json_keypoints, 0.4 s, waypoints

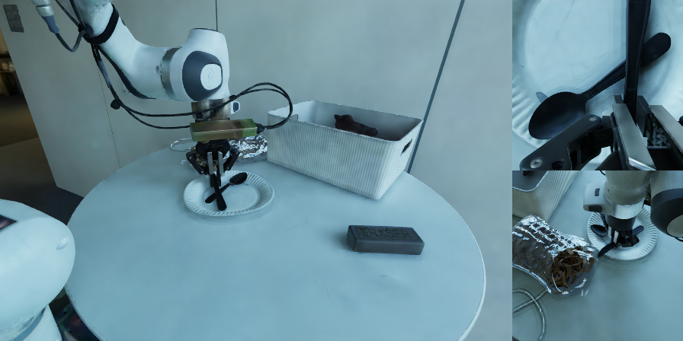R 459 -22 24, 0 -1 -100, -68 73 0, 16. Camera -59 -349 354, 83 34 -44, 39 -92 3
{"arm": {"points": [459.3, -21.1, 143.7, 471.4, -35.4, 23.8, 446.6, -8.7, 23.6]}}

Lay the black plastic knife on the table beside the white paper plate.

{"arm": {"points": [455.0, -19.7, 143.6, 461.5, -27.0, 23.5, 448.0, -12.2, 23.6]}}
